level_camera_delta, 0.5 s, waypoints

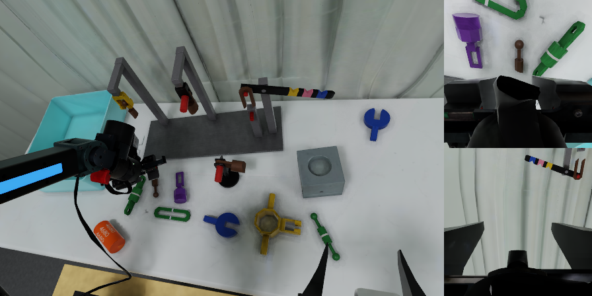R 75 441 69, 17 5 98, -98 0 17, 85. L -381 643 328, -5 96 26, -98 1 -20, 42. Camera 705, -22 84 50, 97 26 0

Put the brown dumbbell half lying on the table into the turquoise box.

L497548505499500500499
